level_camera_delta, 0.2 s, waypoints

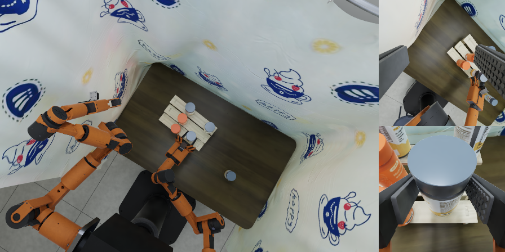R 8 1344 79, 47 65 60, 78 1 -62, 50. L -312 987 188, 14 95 28, 97 -18 15, 73. Camera 1520, 0 100 10, 100 0 0

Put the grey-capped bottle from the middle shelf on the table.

R498499498500500499488 L500500500500500500500
